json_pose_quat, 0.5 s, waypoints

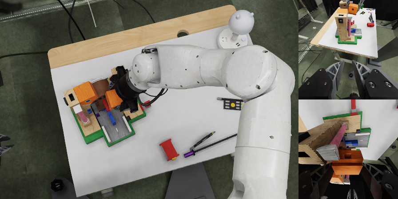R 447 -14 210, 6 51 -86, -99 -7 -11, 55. L 389 327 222, 15 -61 -78, -97 -24 0, 21. Camera 83 -37 1230, 31 -8 -95, -26 -96 0
{"right": {"position": [0.447, -0.014, 0.210], "rotation": [0.220, -0.714, 0.647, 0.154], "gripper": 0.055}, "left": {"position": [0.389, 0.327, 0.222], "rotation": [0.206, 0.741, -0.583, 0.261], "gripper": 0.021}}

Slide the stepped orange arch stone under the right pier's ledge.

{"right": {"position": [0.454, -0.013, 0.210], "rotation": [0.219, -0.715, 0.646, 0.153], "gripper": 0.015}, "left": {"gripper": 0.022}}
